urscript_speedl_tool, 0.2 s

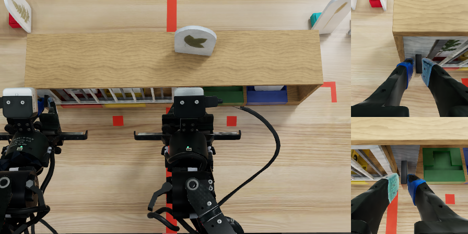R 18 730 180, -2 61 80, 100 0 2, 10. L -221 730 179, 1 60 80, 100 -2 0, 10. Camera 822, 0 98 21, 100 0 0

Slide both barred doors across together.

speedl(in_tool([0.000, 0.000, 0.000, 0.00, 0.00, 0.00]), a=5) # right
rq_move(228) # right
speedl(in_tool([0.003, 0.003, -0.001, 0.00, 0.00, 0.00]), a=5) # left
rq_move(229) # left
